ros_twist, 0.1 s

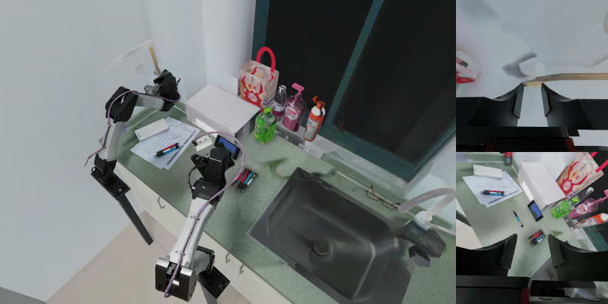R 278 -134 487, 60 71 -36, 79 -50 35, 71. L 556 489 405, 28 96 1, -4 0 100, 40. Camera -149 -566 1312, 46 40 -79, 65 -76 0

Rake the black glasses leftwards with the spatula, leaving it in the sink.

right_twist: {linear: {x: 0.000, y: 0.000, z: 0.000}, angular: {x: 0.00, y: 0.00, z: 0.00}}
right_gripper: {position: 0.070}
left_twist: {linear: {x: -0.049, y: -0.089, z: 0.043}, angular: {x: 0.00, y: -0.02, z: -0.40}}
left_gripper: {position: 0.000}
